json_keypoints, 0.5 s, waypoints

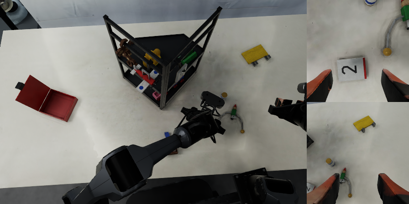R 235 -343 272, 63 -12 -77, -21 -98 -2, 56. L 255 -140 61, 25 -23 -94, -59 -81 5, 68. Camera 73 59 874, 31 -2 -95, -8 -100 -1
{"right": {"points": [159.6, -329.0, 364.7, 242.9, -306.1, 273.2, 227.1, -380.3, 271.7]}, "left": {"points": [225.2, -112.0, 173.7, 229.3, -175.6, 63.0, 281.0, -104.6, 59.0]}}

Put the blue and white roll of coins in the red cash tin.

{"right": {"points": [159.6, -328.9, 364.6, 242.9, -306.0, 273.1, 227.0, -380.3, 271.6]}, "left": {"points": [262.9, -101.4, 134.3, 278.1, -207.5, 67.0, 344.6, -162.7, 59.6]}}
